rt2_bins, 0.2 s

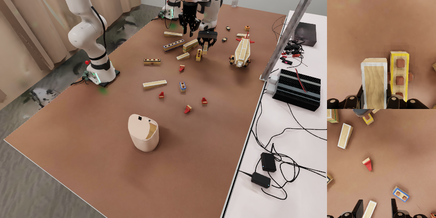R 486 -246 316, 1 -1 -100, 96 -29 1, 44. L 525 10 81, 0 0 -100, -96 -29 0, 32. Camera 861 -1146 848, -33 52 -78, 87 50 -3

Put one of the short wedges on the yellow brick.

0 128 128 128 128 128 128 128 128 128 128 128 128 128 255
